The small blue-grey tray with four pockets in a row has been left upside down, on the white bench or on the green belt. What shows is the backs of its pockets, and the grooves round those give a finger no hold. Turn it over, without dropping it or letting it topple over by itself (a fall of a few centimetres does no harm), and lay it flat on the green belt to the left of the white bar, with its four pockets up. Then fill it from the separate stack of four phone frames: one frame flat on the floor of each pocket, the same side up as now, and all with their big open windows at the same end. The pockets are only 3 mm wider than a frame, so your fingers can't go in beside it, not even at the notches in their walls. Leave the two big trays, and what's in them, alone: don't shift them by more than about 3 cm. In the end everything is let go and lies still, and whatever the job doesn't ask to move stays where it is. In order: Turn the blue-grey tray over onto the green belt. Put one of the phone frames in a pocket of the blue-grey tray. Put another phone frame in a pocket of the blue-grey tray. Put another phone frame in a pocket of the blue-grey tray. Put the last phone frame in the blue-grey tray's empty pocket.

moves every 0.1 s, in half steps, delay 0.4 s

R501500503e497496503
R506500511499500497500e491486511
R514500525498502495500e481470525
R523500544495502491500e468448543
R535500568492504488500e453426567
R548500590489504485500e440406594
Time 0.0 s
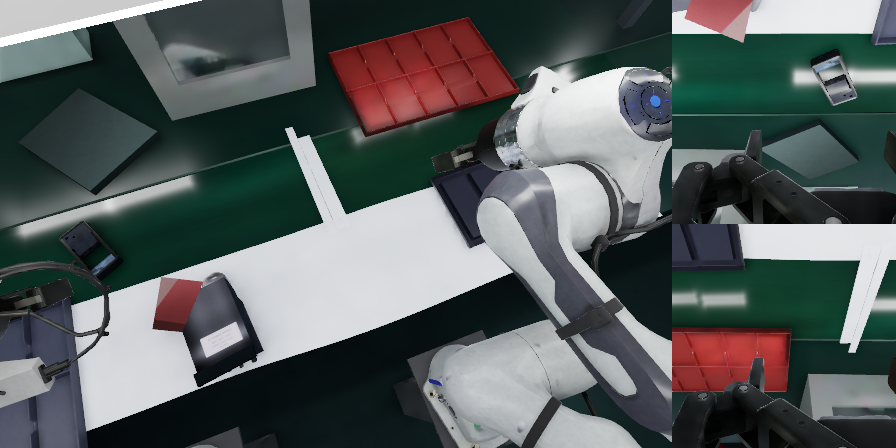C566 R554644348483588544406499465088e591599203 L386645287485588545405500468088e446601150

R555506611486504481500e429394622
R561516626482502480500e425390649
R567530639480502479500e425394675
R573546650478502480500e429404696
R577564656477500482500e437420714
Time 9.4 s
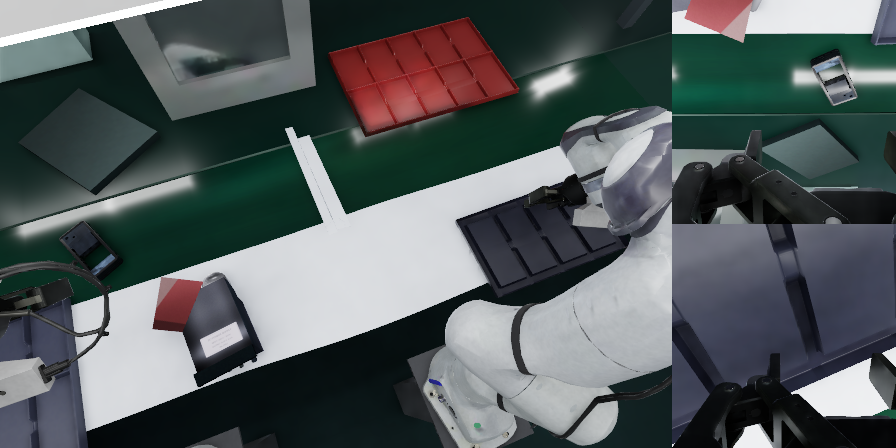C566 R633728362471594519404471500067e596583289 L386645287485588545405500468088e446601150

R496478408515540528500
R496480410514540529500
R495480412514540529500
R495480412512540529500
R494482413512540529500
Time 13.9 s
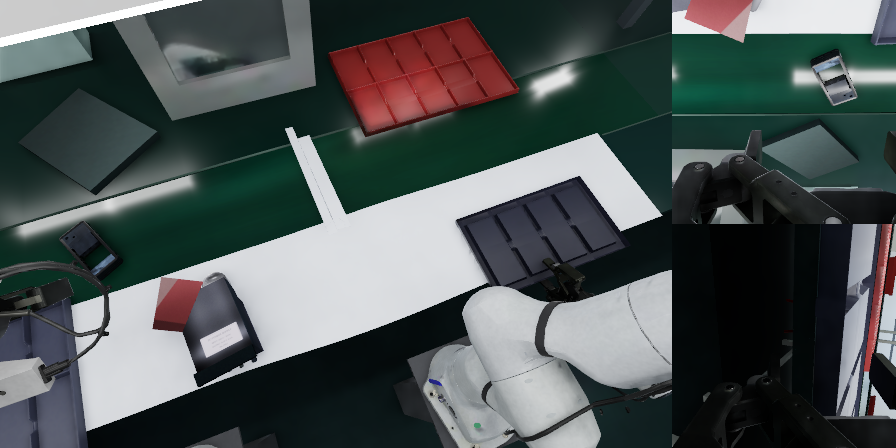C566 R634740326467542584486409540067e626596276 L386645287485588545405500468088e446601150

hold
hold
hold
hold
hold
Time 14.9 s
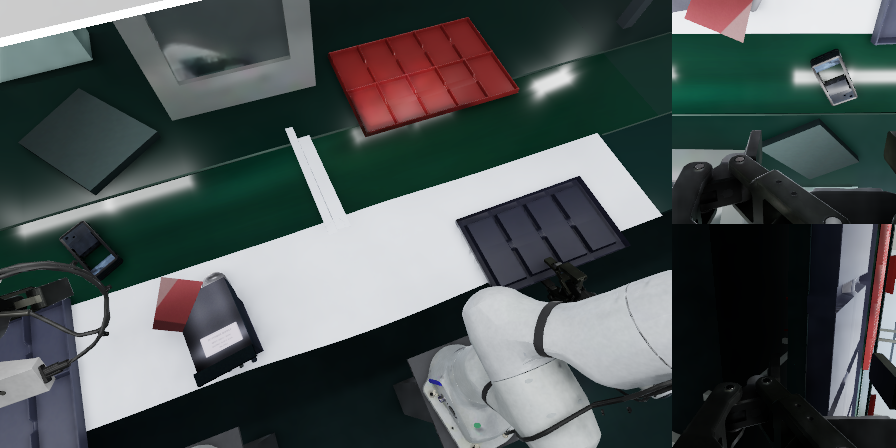C566 R635739326468543585486410540067e625595276 L386645287485588545405500468088e446601150

R499500504500500500460
R499500504501500498460
R499500504503500499466
R499502502500500500470
R499504502500500500470
R499504502500500500470
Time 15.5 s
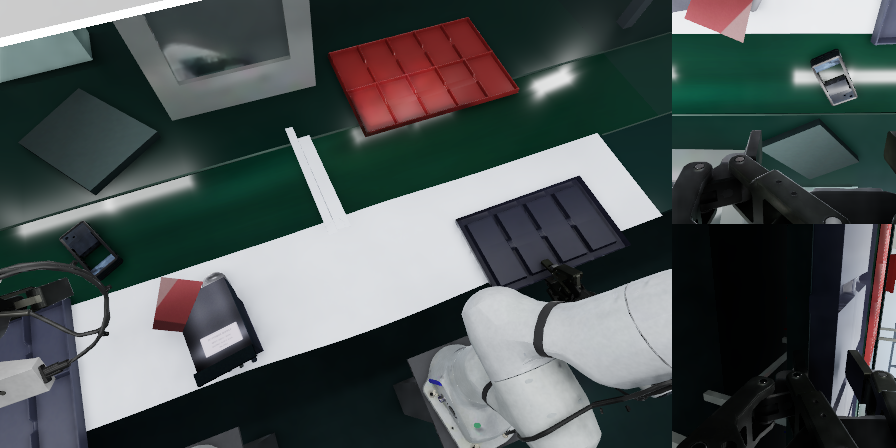C566 R635738327468542585486409540030e624595276 L386645287485588545405500468088e446601150

hold
R500504500
R499504497
R499504497
R497472501
R497440507496500499490
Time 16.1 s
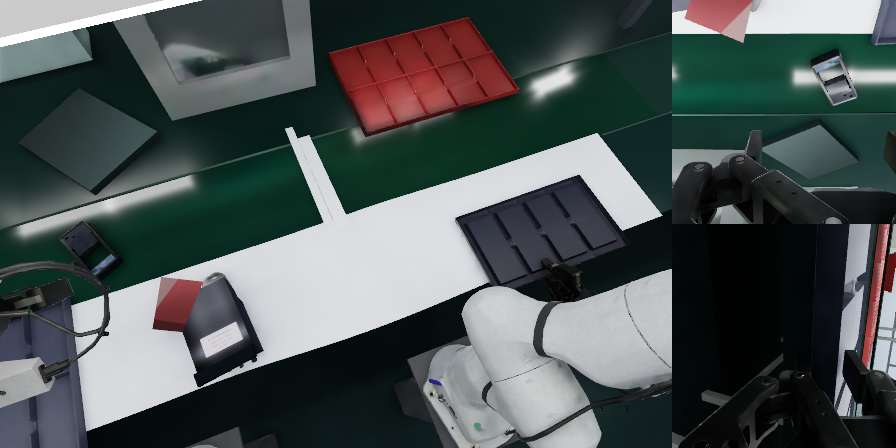C566 R635738327468542585486409540030e623594276 L386645287485588545405500468088e446601150

R491396522489500496490
R485362537481500493490
R475338550476498490472
R474368537481498493474
R468368537482496491477
R460376540479492487480
R456376551474488483483
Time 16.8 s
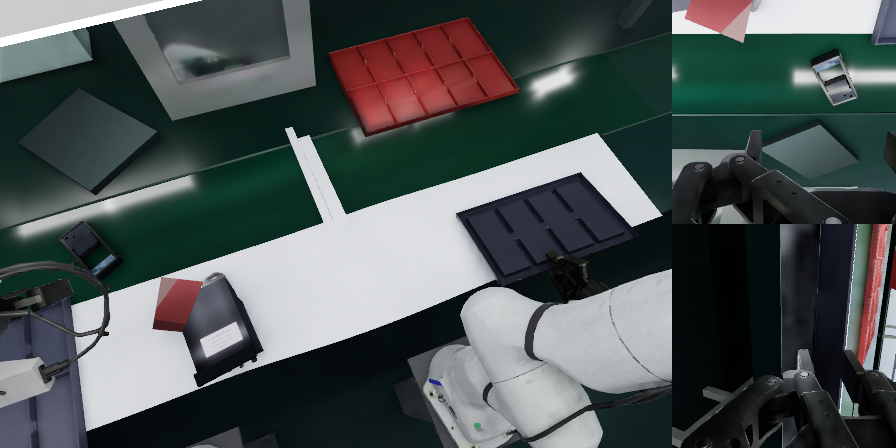C566 R635726332470548583485412546023e610586273 L386645287485588545405500468088e446601150

R447370573476478475483
R441364586478472469483
R438370594477468465490
R438378596478468463490
R439386598479468461490
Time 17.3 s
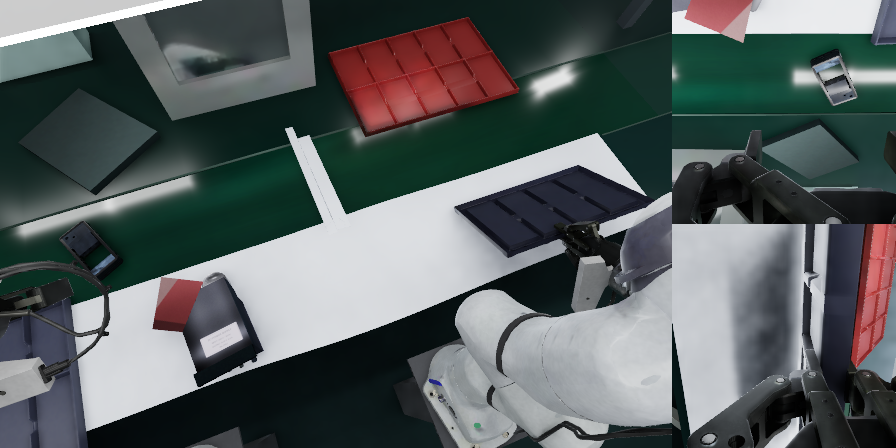C566 R630704343472562574477421557017e579575263 L386645287485588545405500468088e446601150

R438390604476466462490
R441406593479470466490
R445418583482472471490
R449430572483476474490
R470448548488482482490
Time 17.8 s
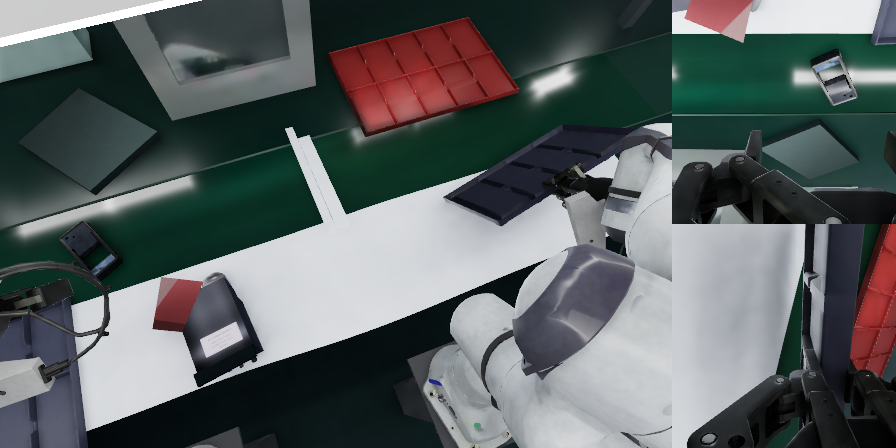C566 R617684361476578558449440561017e559575254 L386645287485588545405500468088e446601150

R464452546490478483490
R457452547489472480490
R457454543490474481490
R444454547490466483490
R438456546492456484490
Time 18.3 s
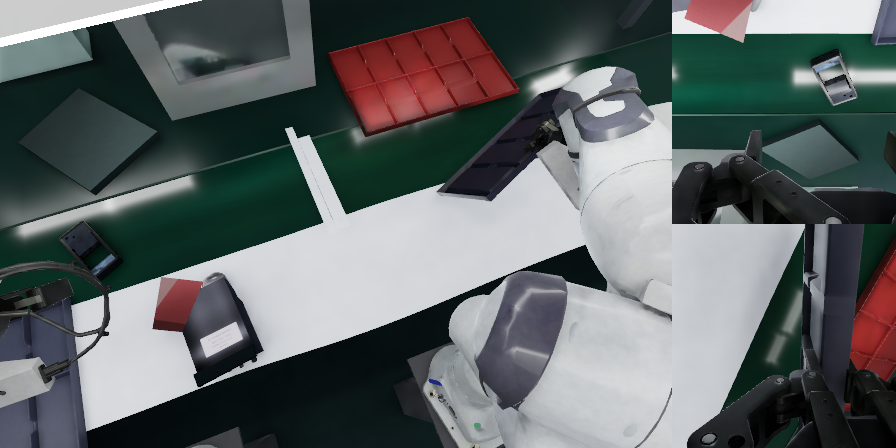C566 R606674374483587546430456557017e553576253 L386645287485588545405500468088e446601150

R432456546492450482490
R429460549492446482490
R425466547493442480490
R424472549490440481490
R422478548490440481490
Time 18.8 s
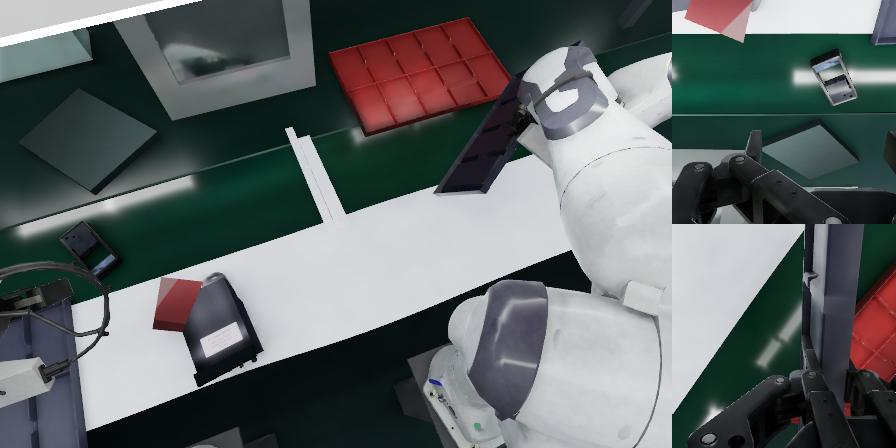C566 R595669380485590540417466544017e552576253 L386645287485588545405500468088e446601150

R420482548490440481490
R447486539492456488490
R446488537492456488490
R443488535493452486490
R455488531491460490490
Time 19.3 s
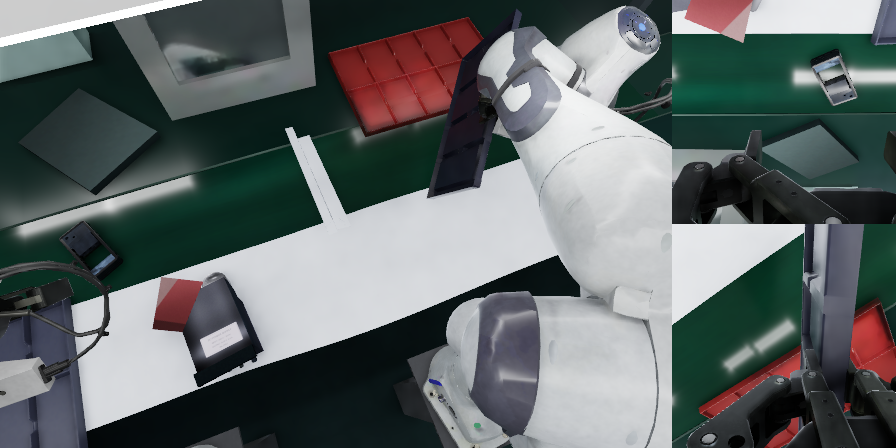C566 R578665386486593533403480514017e552576254 L386645287485588545405500468088e446601150

R443488533492458488490
R437488533491454485490
R453488531492462488490
R444490531492458488490
R438490531491454485490
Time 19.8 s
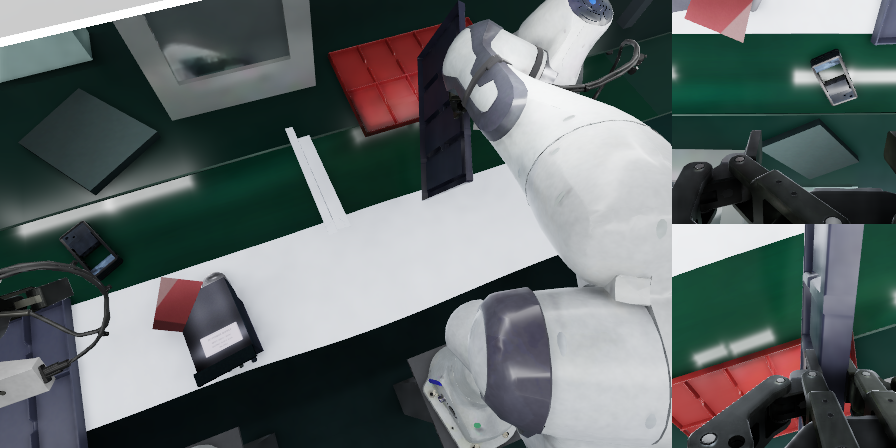C566 R566665389487595528401488492017e554575256 L386645287485588545405500468088e446601150

R455490527492462488490
R445490529492458488490
R440492530491454485490
R457490526492462488490
R446492528492460488490
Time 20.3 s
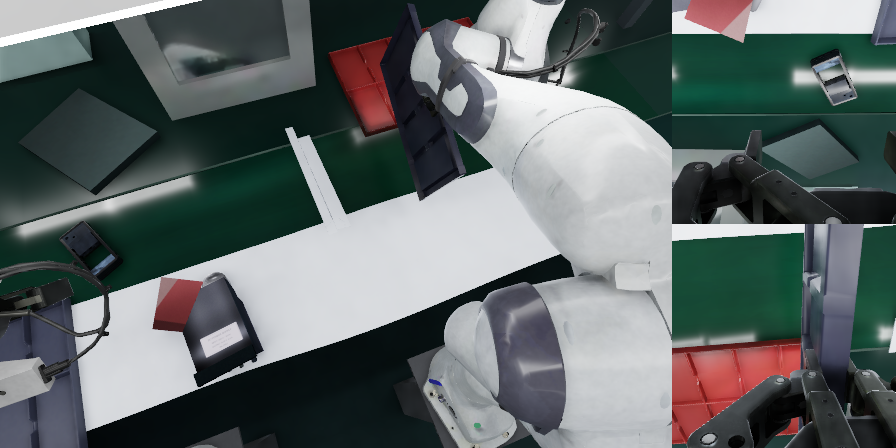C566 R552665391490597524405497470017e555575259 L386645287485588545405500468088e446601150

R439492527493454486490
R455492525492462488490
R446492526497462490490
R440494525502462490490
R442494526504462491490
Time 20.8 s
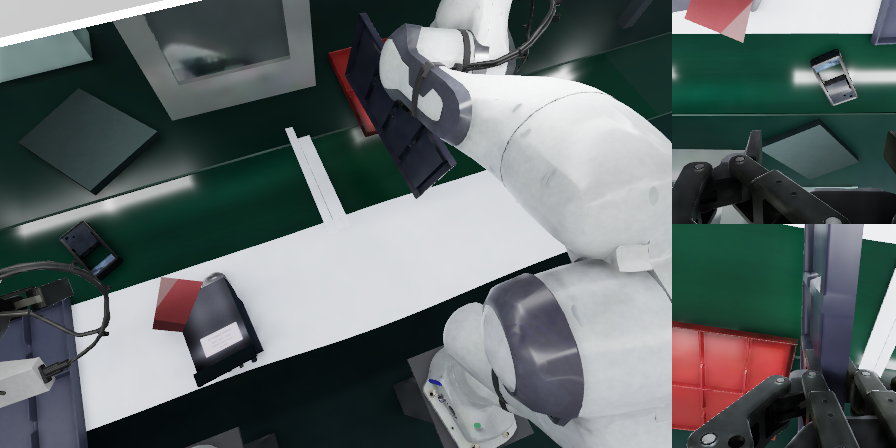C566 R540666392493598520414504449017e557575263 L386645287485588545405500468088e446601150

R431496526506460490490
R427496526507458488490
R433496527506462490490
R429498525508460490490
R425500526508458490490
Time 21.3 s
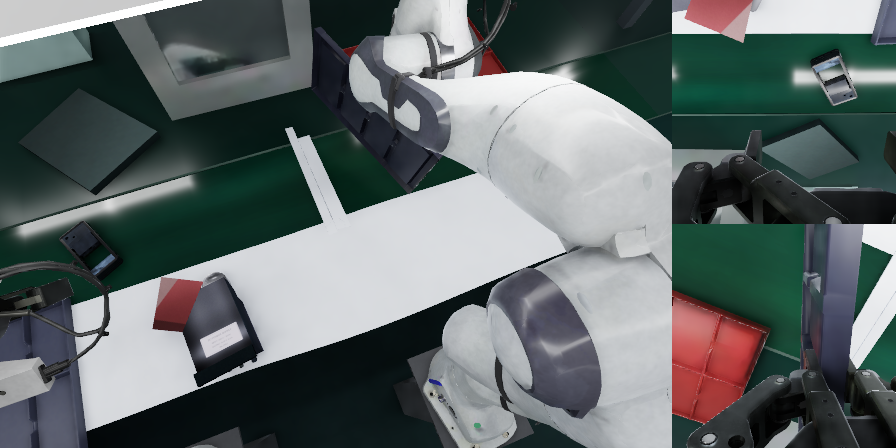C566 R526667392495598520428510432017e558575266 L386645287485588545405500468088e446601150

R431500526507462492490
R426502524507460492490
R422502522507458492490
R428502523507462492490
R423504520507460492490
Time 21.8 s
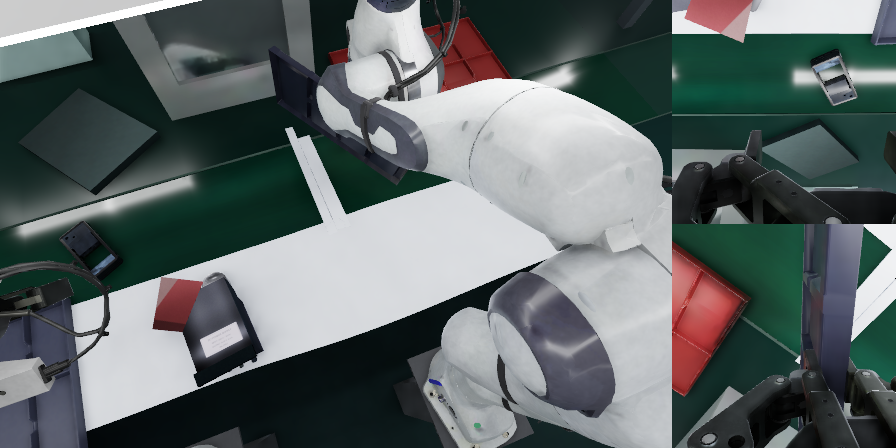C566 R511669391496597526446519418017e558575268 L386645287485588545405500468088e446601150

R418504521509460493490
R424504523507462492490
R420504522507462492490
R416506522507460492490
R419504523509464495490
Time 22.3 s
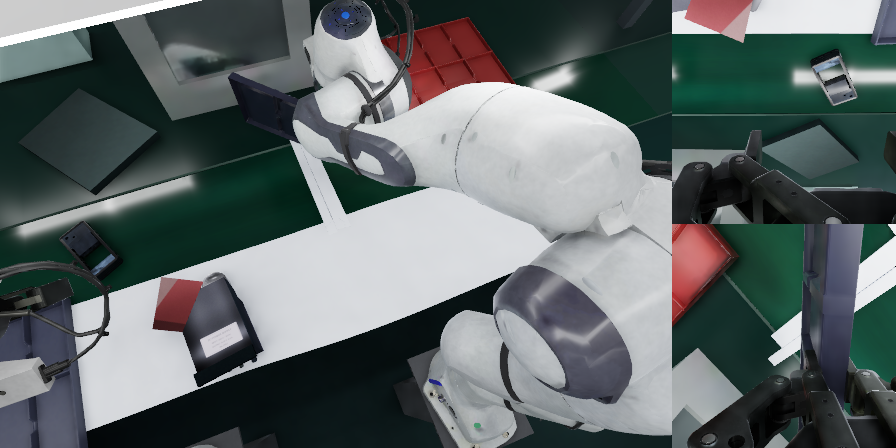C566 R496672389495595531467527410017e559576273 L386645287485588545405500468088e446601150

R416508520509464495490
R415512518509464493490
R425512519509470495490
R426516513510470496490
R426520511515470495490
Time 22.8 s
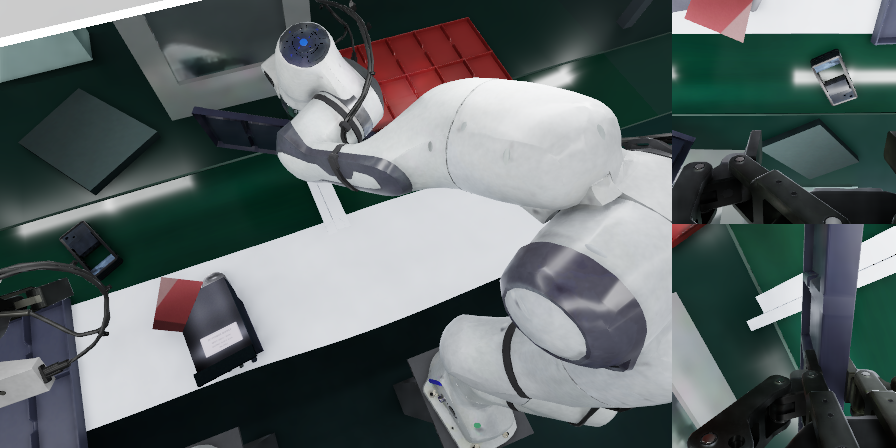C566 R480675386492593535493534406017e560577280 L386645287485588545405500468088e446601150

R438520514515474495490
R439526506522482500490
R441532502531488504490
R451532499530494506490
R456540486533496505490
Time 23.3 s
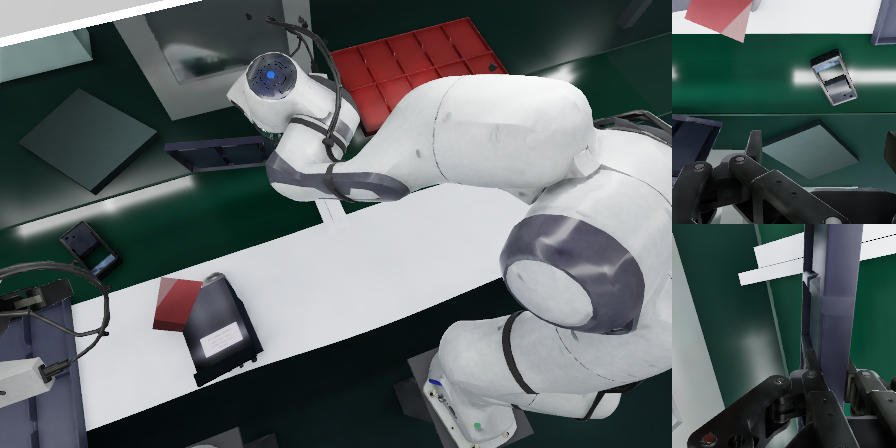C566 R466680381488591540515541410017e559579286 L386645287485588545405500468088e446601150

R458542481536496506490
R463538485536496506490
R463542481536496508490
R460542482538494507490
R463538489536496506490
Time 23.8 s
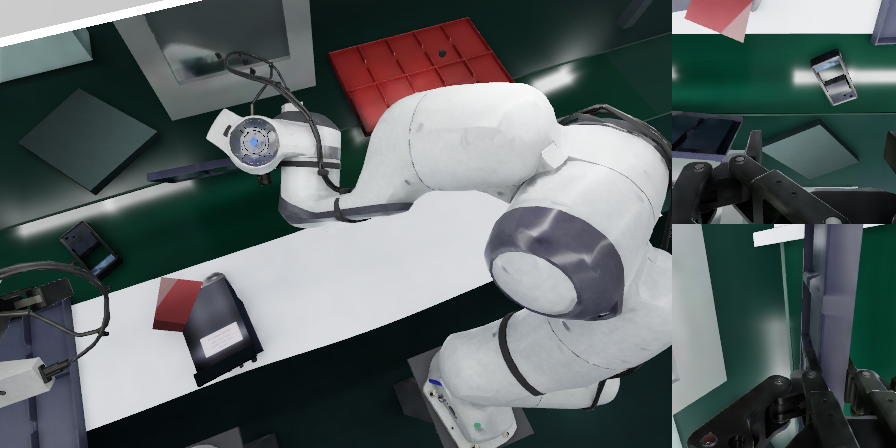C566 R455686374482581556519559421017e556581289 L386645287485588545405500468088e446601150

R463544491538498507490
R461546495540498508490
R466538504536498508490
R473538513526500506490
R479536526517500505490
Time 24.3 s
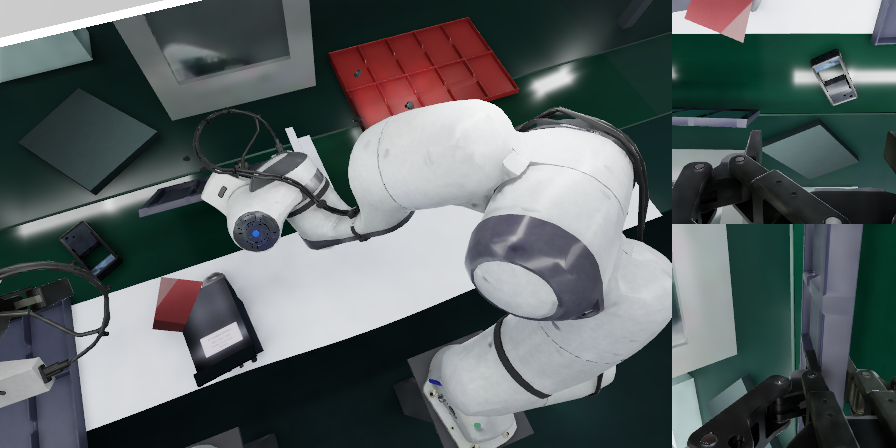C566 R447696363475567570520574436017e550583291 L386645287485588545405500468088e446601150

R485532537514502503490
R487528542511502504490
R487524542511502504490
R485512543511502504490
R483508543511502504490
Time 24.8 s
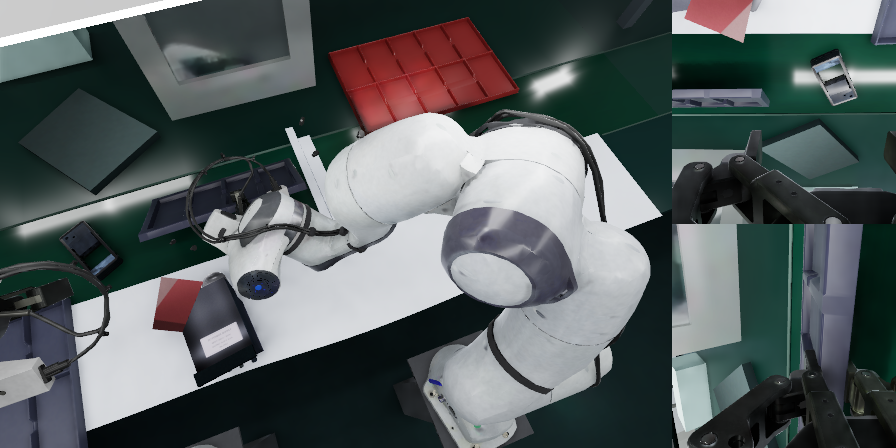C566 R444705357472559576520581445017e545586294 L386645287485588545405500468088e446601150

R482510540511502504490
R482514540509502504490
R482520540509502504490
R484522541509502506490
R484522541507502505490
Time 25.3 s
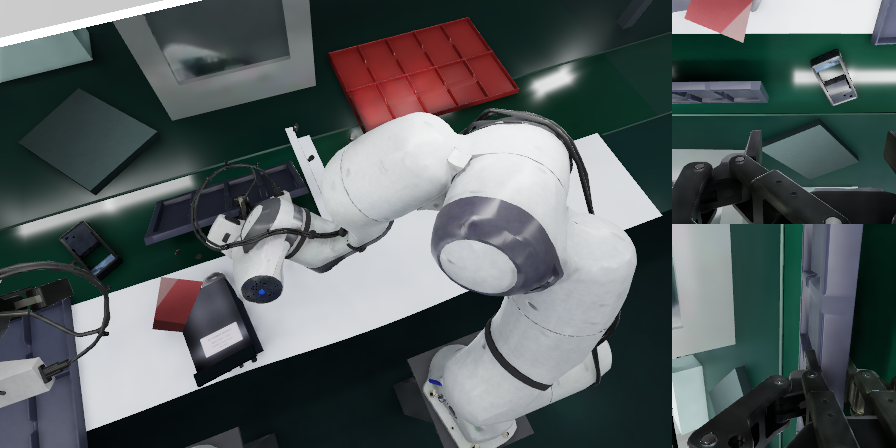C566 R445709357473558577520581445017e544588297 L386645287485588545405500468088e446601150

R484518541507502505490
R484512541507502505490
R482510540507502505490
R482508538507502503490
R482506538507502503490
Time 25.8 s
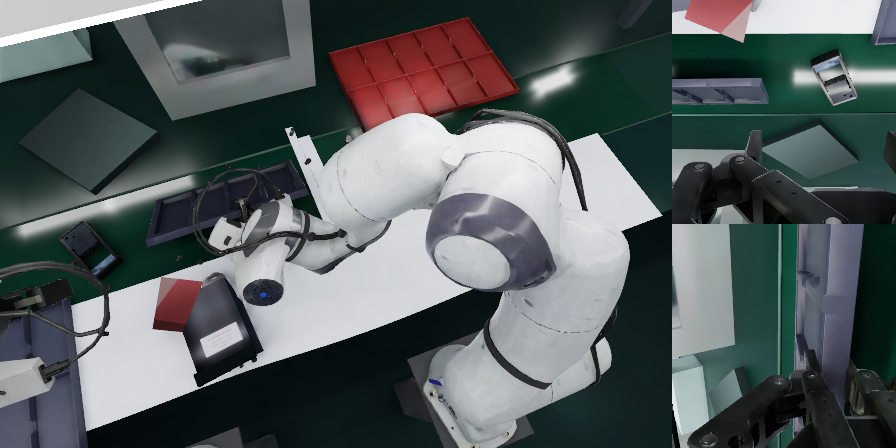C566 R445711358473557577520582446017e543589299 L386645287485588545405500468088e446601150

R484504534507500503490
R486502524
R491498511
R497494503
R499492497
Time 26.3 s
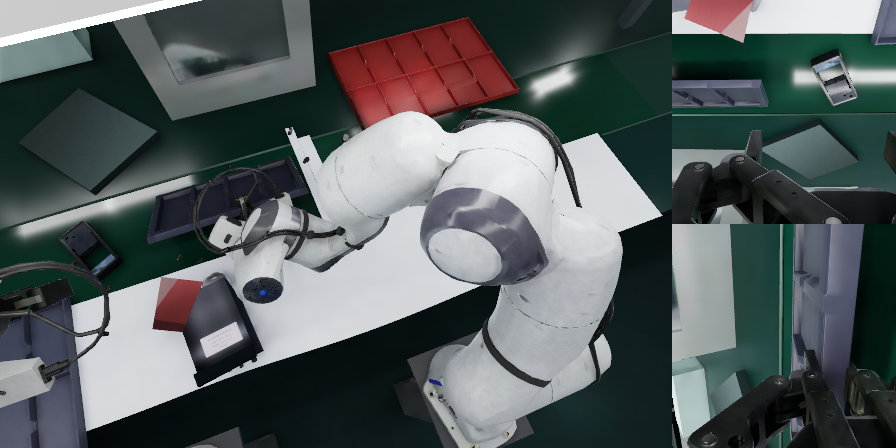C566 R444713361473556578519583447017e542591301 L386645287485588545405500468088e446601150

R501492496
R503492497
R505492498
R504492500
R504492500
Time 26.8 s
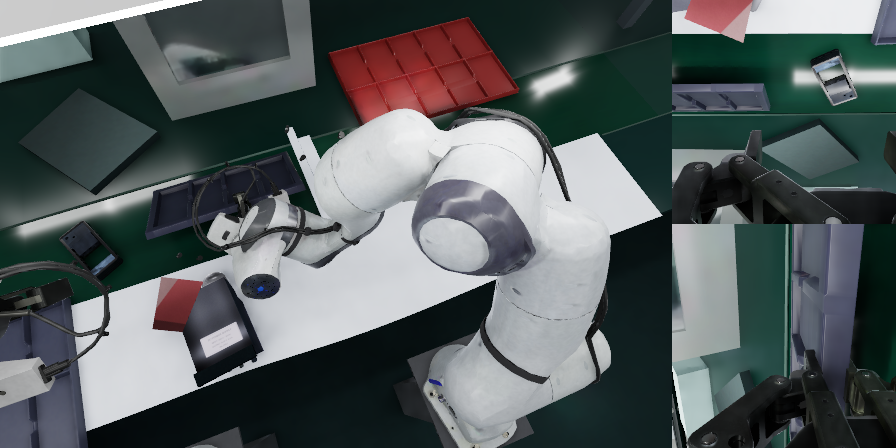C566 R442714363472555579518584448017e541593303 L386645287485588545405500468088e446601150

R504492500
R504492500
R504492500
R504494501500500500527
R505498504500500500527
R506518496500500500527
R509538489500500500519
R512558481498502499506
R512576475
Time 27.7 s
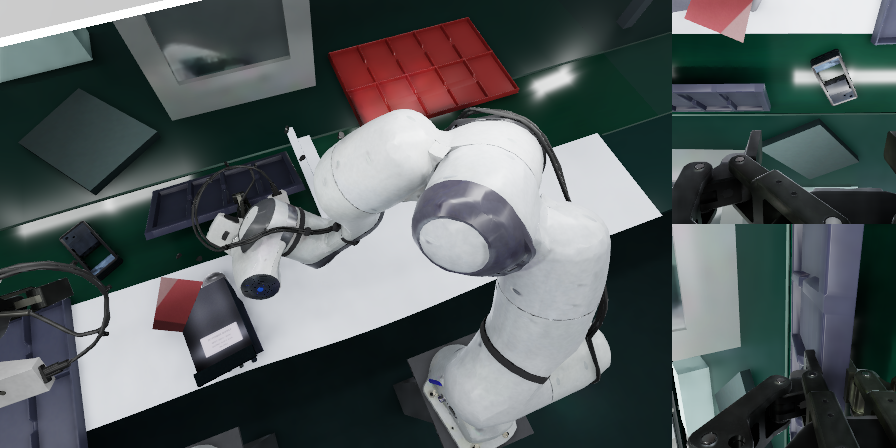C566 R442713363472555579518584449026e541593303 L386645287485588545405500468088e446601150

R508588475491502496500
R505594476489500496500
R503594482485500494500
R501590487485500494500
R498576484479502494500
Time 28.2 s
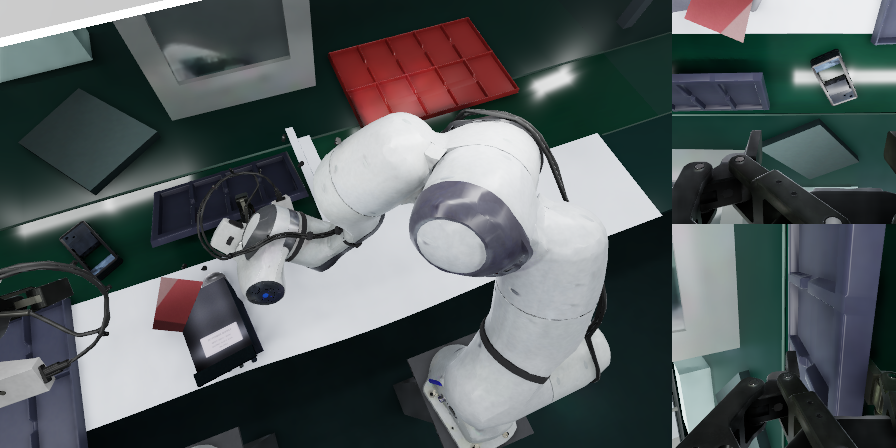C566 R444717361472554580518584449044e540594304 L386645287485588545405500468088e446601150

R496564479473500491500
R497550471466500488500
R505540467461502484500
R507526466461502484500
R508514464460500486500
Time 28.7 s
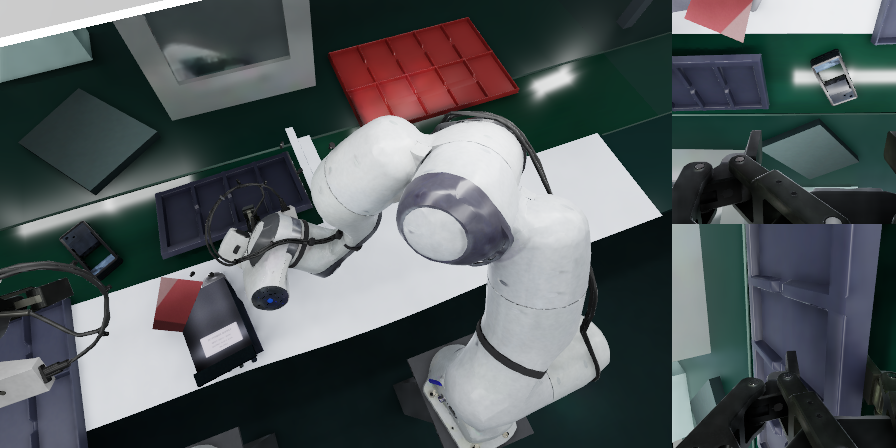C566 R445728357473560575520580444044e538598307 L386645287485588545405500468088e446601150

R506460470470500490500
R505408478481500493500
R502366490480500492540
R506346496474498490540
R511342500467496487540
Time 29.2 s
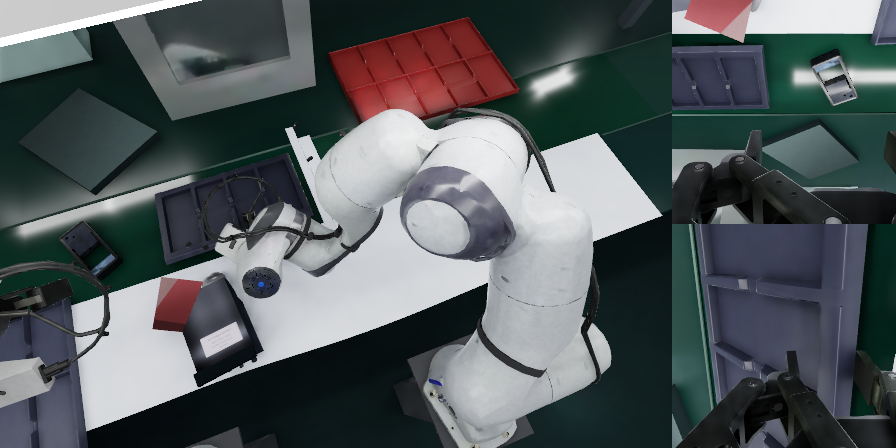C566 R447731351478576561525565428044e541596306 L386645287485588545405500468088e446601150

R514348508463496485531
R514400503472496489519
R509450499483496495506
R504490495488498497500
R504510491488498497500
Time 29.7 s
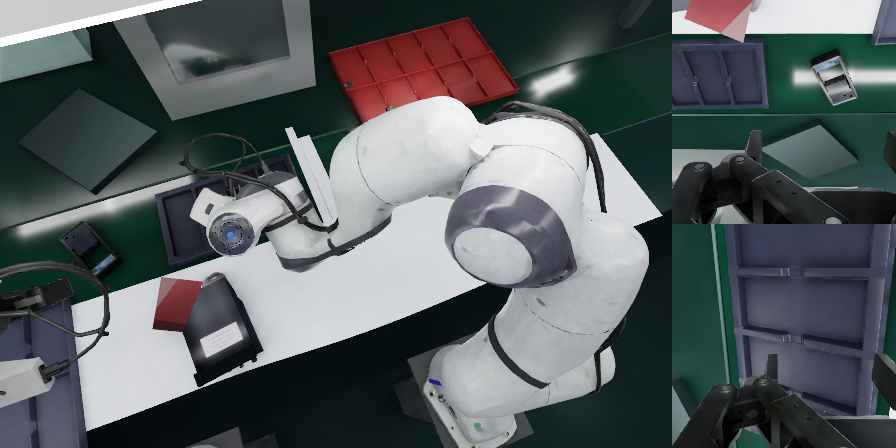C566 R445703352484586548527551418083e549586297 L386645287485588545405500468088e446601150

R503514493488498497500
R501512492490498498500
R500510494489500500500
R499510493491500501500
R497508497494498500500
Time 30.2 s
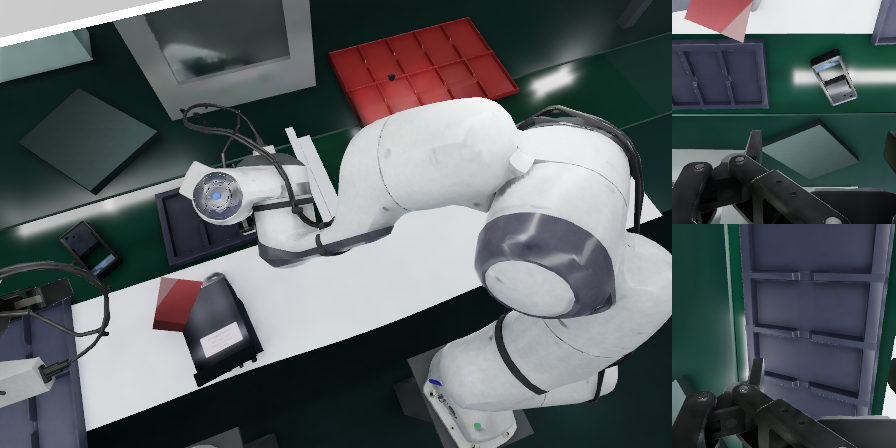C566 R446695353485588546529548417088e552582291 L386645287485588545405500468088e446601150

R495508496
R494508498
R494506498
R496502500
R495498502
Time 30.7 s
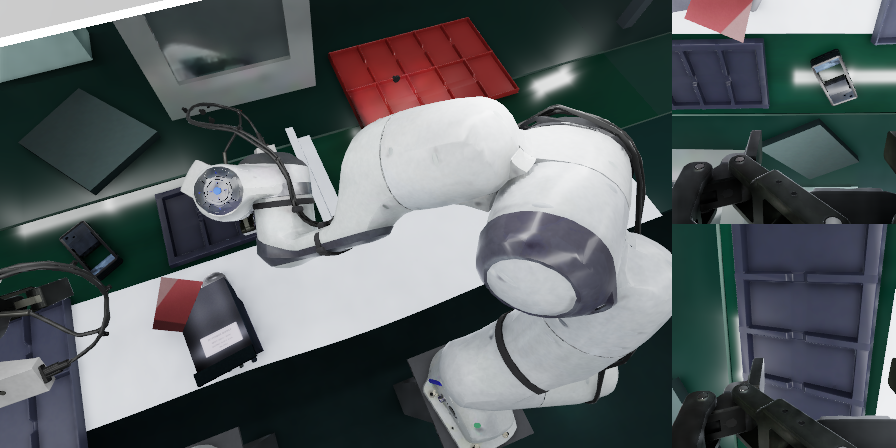C566 R447696353486589543530545416088e553582291 L386645287485588545405500468088e446601150

R496496505
R496496505
R496496505
R497496503
hold
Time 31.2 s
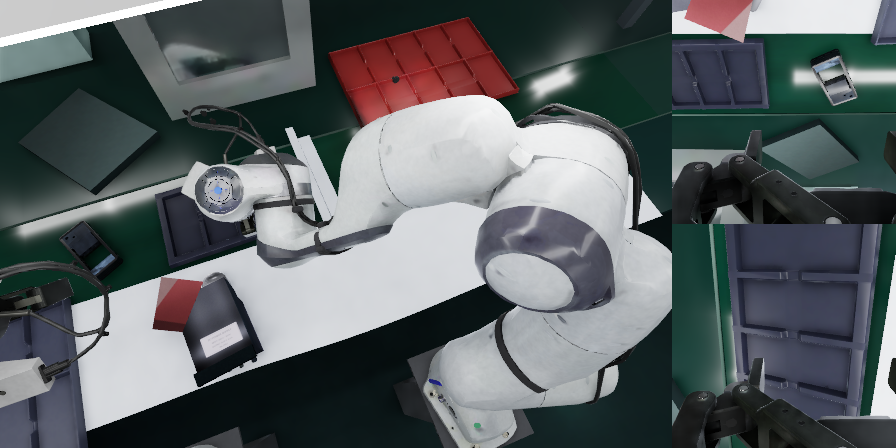C566 R446697352486590541530544415088e553583292 L386645287485588545405500468088e446601150

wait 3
R527488498498510506500 L488520514496496499500
R553474498496520509500 L474542526493492495500
R577464497497528514500 L463558539490488494500
R602454498501530513500 L453574548487484490500
R620448497509534510500 L446578549484482491500
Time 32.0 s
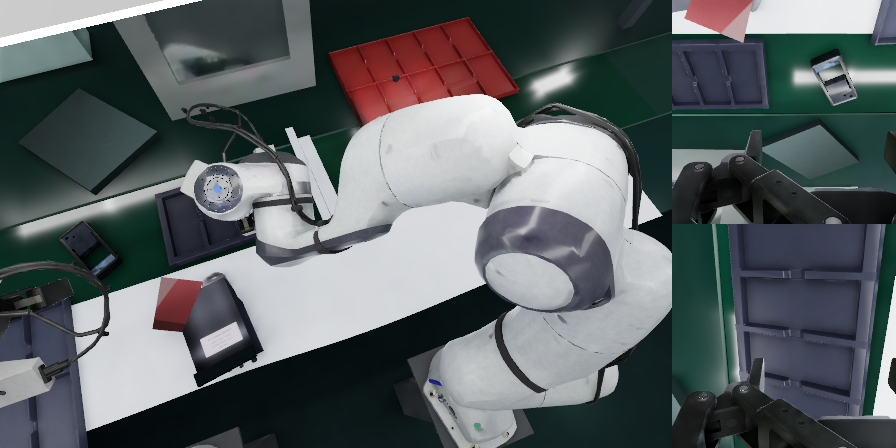C566 R446696352485590541529543415088e553582290 L386645287485588544405500468088e446600151

R629444496514534508500 L444574548484482491500
R633442498517538507500 L441568550484482491500
R634438500517538507500 L441566550486482492500
R628432504516538509500 L443564550486482492500
R621430504514538512500 L443566550486482492500
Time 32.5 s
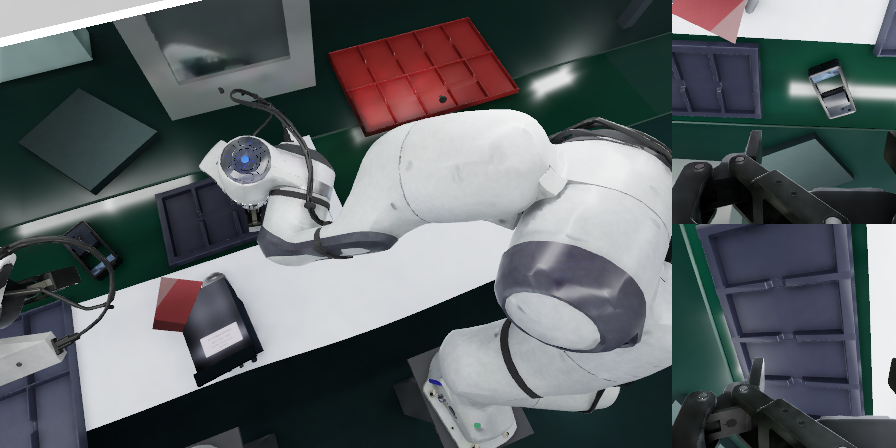C566 R456691351481593532509534406088e556578278 L380657294486591538408502461088e442590162

R618430500512538513500 L443566550487482490500
R616434497510538513500 L443566550487482490500
R617434493509538515500 L445566551487482490500
R616434491507538514500 L446568554487480490500
R615434488507536516500 L449568553489482491500
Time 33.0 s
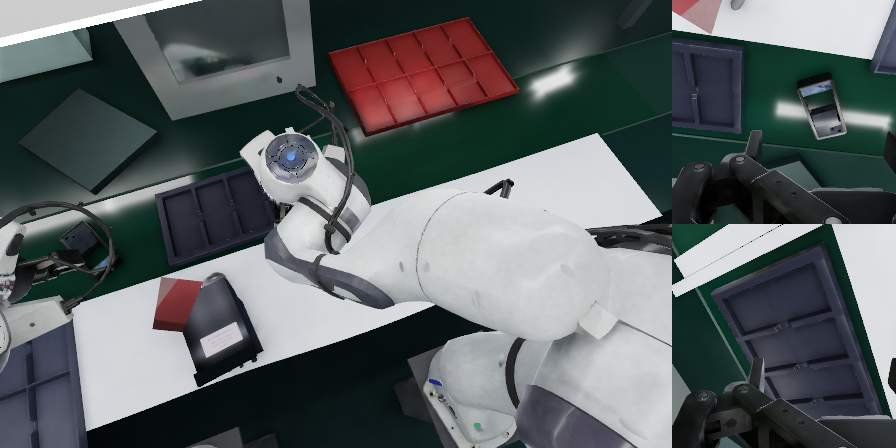C566 R474684351483592536486534407088e558575253 L372669302487595529412502453088e435579182

R616432486505536515500 L448568554489482489500
R614432486504536517500 L446570554489482489500
R613434483504536517500 L447568552489482489500
R611436482506536517500 L446570554489480491500
R610438480505538519500 L446570554489480491500
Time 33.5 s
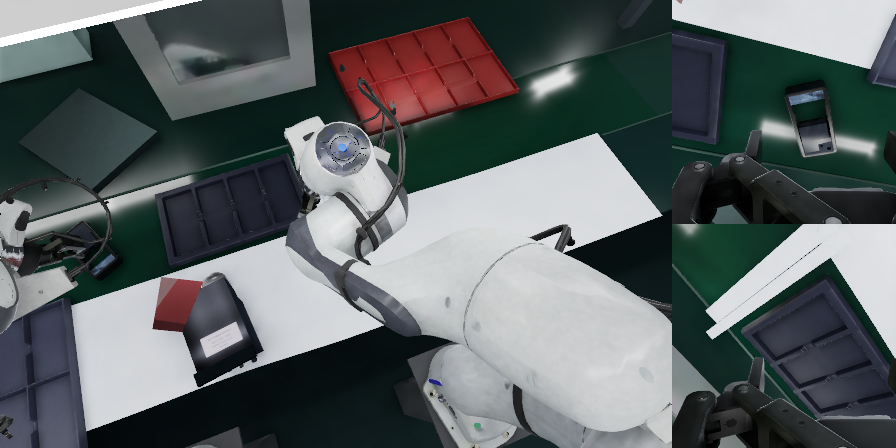C566 R491676352484591538464530412088e564577238 L364682310489597520417502444088e426574202

R606440478503538519500 L449570553489482491500
R606440478503540520500 L449570553487482490500
R608440479503542520500 L449570551487482488500
R607442481503542520500 L450568549487482488500
R609442481503544520500 L451570547487482488500
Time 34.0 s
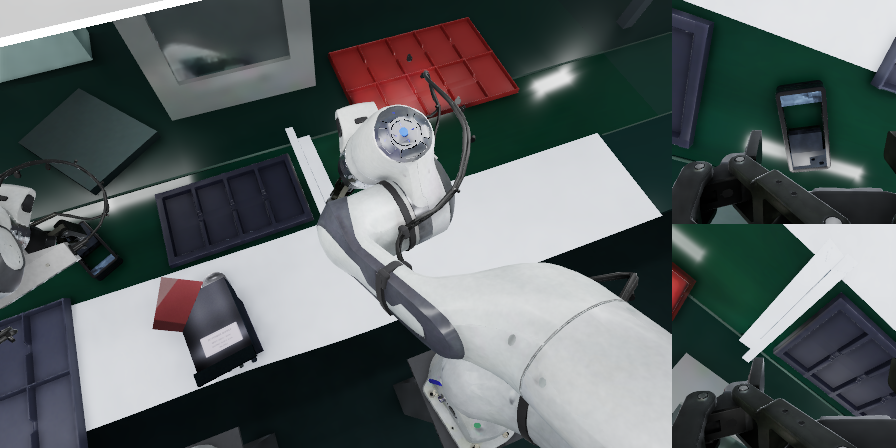C566 R508668352484591539446525420088e570581224 L356694319493599512423502436088e418576222

R609444481503544520500 L452572545487482490500
R606446483503542520500 L454572544487482490500
R604446482504542521500 L460570540490486492500
R603448481504542521500 L467566534494490493500
R596452481503542520500 L474558528496492494500
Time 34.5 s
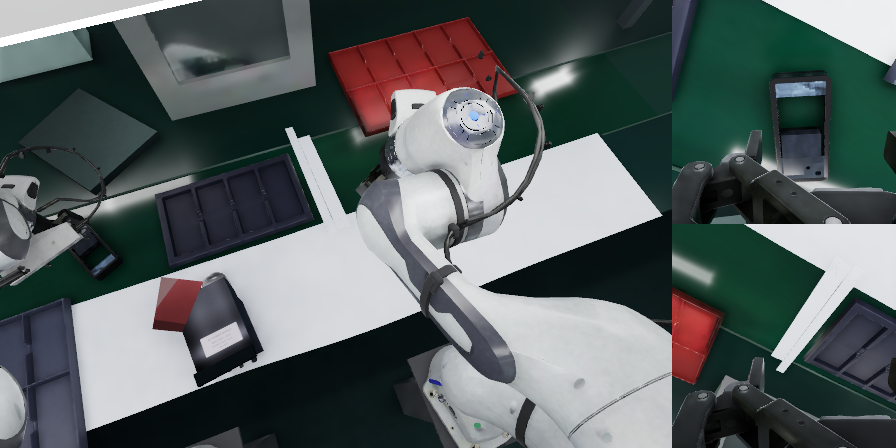C566 R525659351484591539428516432088e572588213 L348707327497600504429501430088e410582240

R575462481504534517500 L482540518498494495500
R564466481503530514500 L485532516
R557470482504526512500 L488528514
R554470485504526512500 L491526511
R549470485504524510500e484536465 L491526511
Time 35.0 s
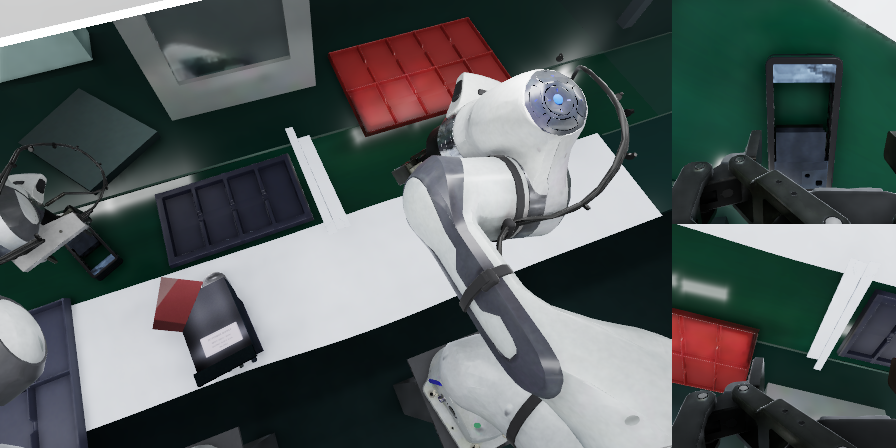C566 R541651350483590540415508448088e571593206 L343718333499600499432499426088e404590252

R545470486504522510500e483534467 L493524512
R538472485503520508500 L493520512
R531472487504518510500 L494518510
R527472487504516510500 L494518510
R527472487504516510500 L493518508
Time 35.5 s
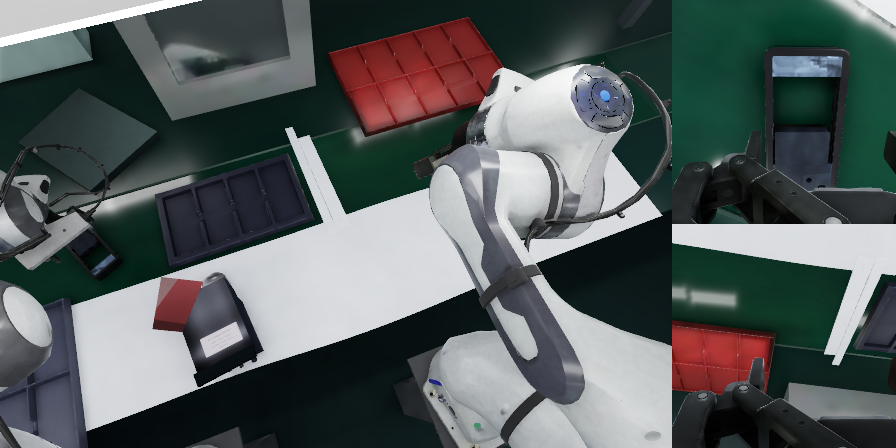C566 R548649350484590541410504456088e568596203 L341723334499600499433498426088e403593256

R525472486504516510500 L493516508
R520474487505516509500 L495512507
R517478485506514507500 L495510507
R514480486504512506500 L498506506
R512482486504510506500 L498506506
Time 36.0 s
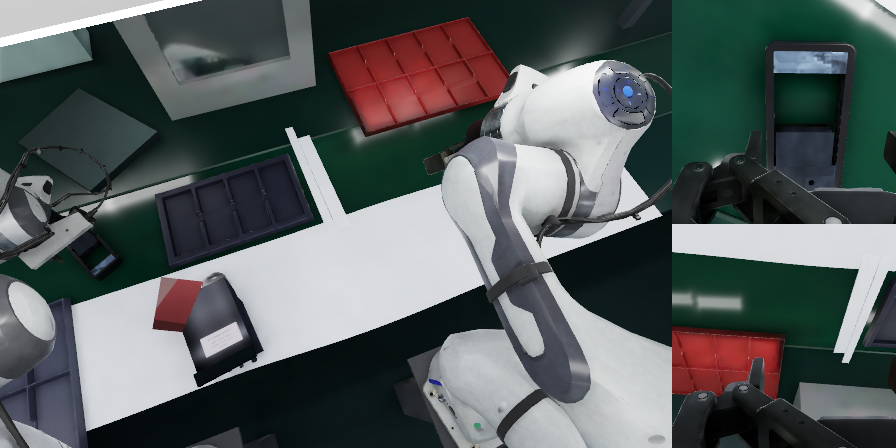C566 R552647349484590541408501460088e566596203 L340725335499600498433498426088e402595257

R512482486504510506500 L498506506
R512482487506510507500 L499506504
R512484487505508504500 L497506503
R508490490506506502500 L497504501
R506498491
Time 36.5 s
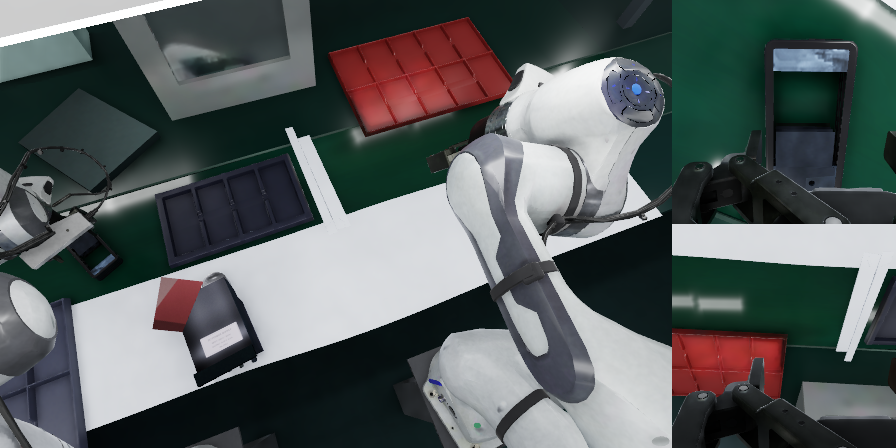C566 R553646349483590541407500462088e566597202 L340725335500600499434499425088e401595258

R504506495
R503510499
R502508501
R502504505
R502502505
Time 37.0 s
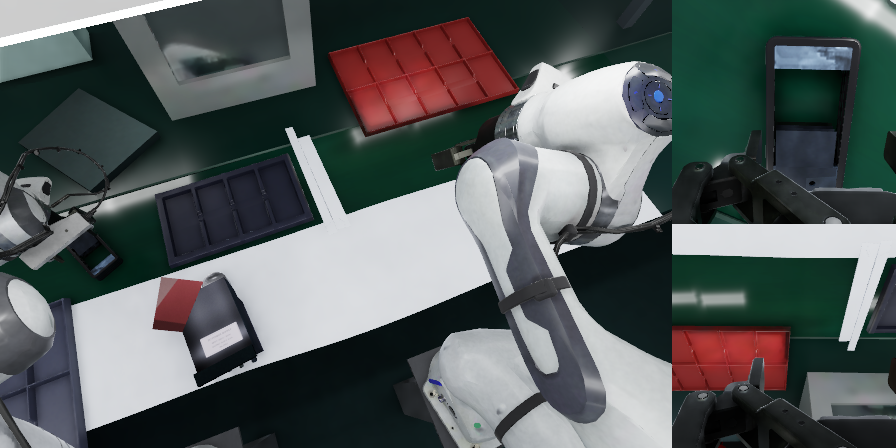C566 R554643348483588544406499466088e566600200 L340726336501600500434500425088e401596258

R501500507
R500500506
R500500504
hold
hold
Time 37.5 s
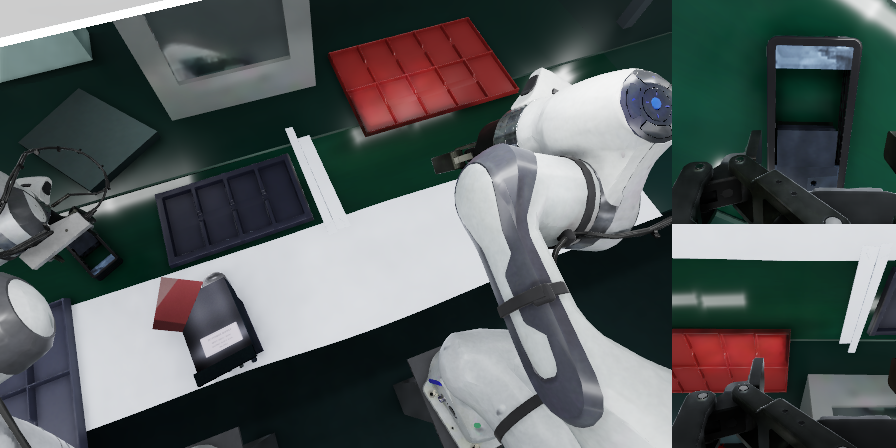C566 R554644347483588544406499466088e566600199 L340726336501600500434500425088e401596258

L498516506
L494530510
L491540516
L491544518
L489540517
L490528513
L492520510
